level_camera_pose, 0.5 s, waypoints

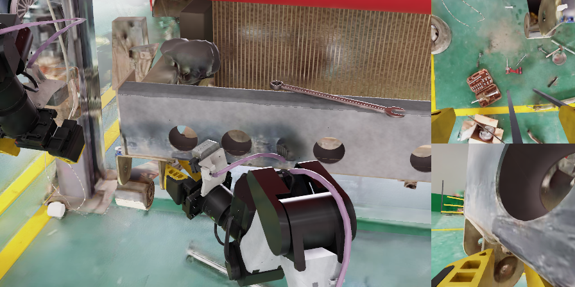R -68 526 863, -70 -29 65, 71 -18 68, 26. L -277 457 791, 13 89 43, 96 -1 -27, 94. Camera 2178, 0 49 87, 100 0 0
R483631466430471565571482568026 L431614448513589543596499473094

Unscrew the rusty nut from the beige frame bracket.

R482631466429470564570482570026
